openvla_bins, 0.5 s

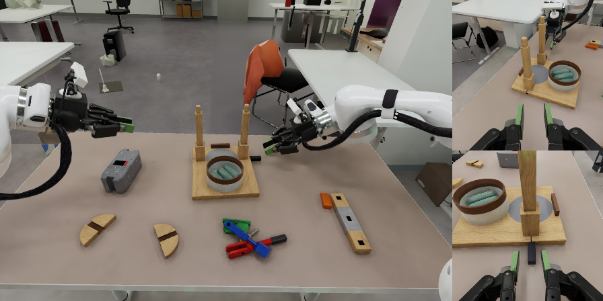R 143 -10 851, -89 41 20, -11 -60 79, 29. L -254 -66 640, 78 10 61, 47 55 -69, 31. Camera 563, 3 -79 -61

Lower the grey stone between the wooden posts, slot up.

134 126 119 128 133 132 91 128 130 129 130 131 136 223
